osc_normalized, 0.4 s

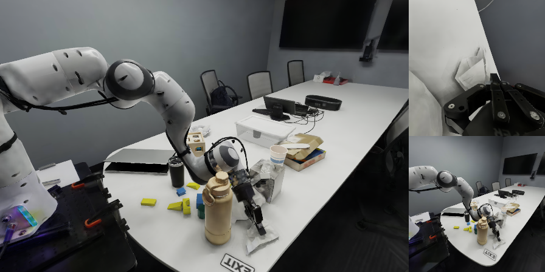R 574 -409 37, -18 -78 -60, -36 -52 78, 0. Camera 125 -645 640, 57 69 -44, 76 -65 -2

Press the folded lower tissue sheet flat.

[0.033, 0.125, 0.240, -0.055, 0.020, 0.032, 0.66]
